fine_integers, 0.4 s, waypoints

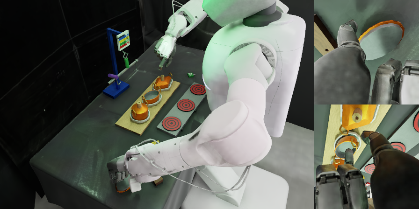R 419 -90 158, 21 0 -98, -34 -94 -7, 31, tips -45 -76 198, -42 -115 198, -24 -79 95, -4 -82 90, 15 -87 80. L 304 515 46, 2 25 -97, 100 -4 1, 92, tips -60 47 196, -60 156 196, -25 78 98, -4 80 93, 15 85 83. Camera -16 879 870, 32 -66 -68, -90 -43 -2
41920,-8970,15842,-30424,5427,-3238,3059,-4536,-7603,19849,-4235,-11491,19760,-2380,-7932,9534,-400,-8152,9033,1499,-8701,8047,30395,51533,4635,-21333,-20464,-2805,9179,-6001,4719,19643,-5996,15627,19569,-2527,7829,9774,-401,7985,9322,1480,8469,8287

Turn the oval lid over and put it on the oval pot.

41501,-8375,17905,-29999,5303,-3123,3374,-4500,-7677,19828,-4211,-11419,19739,-2381,-7935,9531,-397,-8147,9039,1499,-8701,8047,30469,51550,4202,-21306,-20490,-2843,9375,-5997,4744,19650,-5977,15582,19582,-2522,7821,9784,-408,7997,9307,1480,8469,8287
